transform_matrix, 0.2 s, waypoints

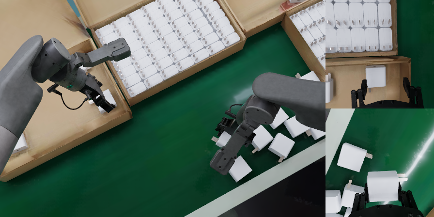R 332 -165 82, -5 13 -99, 62 78 7, 49. L 491 144 93, -1 -34 -94, -92 -36 14, 70. Camera 124 46 1097, 29 -5 -96, -16 -99 0
right matrix: -0.783 0.620 -0.053 0.332 0.610 0.781 0.132 -0.165 0.123 0.071 -0.990 0.082; gripper: 0.049
left matrix: 0.384 -0.923 -0.010 0.491 -0.871 -0.359 -0.336 0.144 0.306 0.138 -0.942 0.093; gripper: 0.070

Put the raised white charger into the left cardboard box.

right matrix: -0.601 0.798 -0.052 0.355 0.561 0.467 0.683 -0.111 0.569 0.382 -0.728 0.137; gripper: 0.005
left matrix: 0.692 -0.709 -0.134 0.452 -0.491 -0.326 -0.808 0.117 0.529 0.625 -0.574 0.160
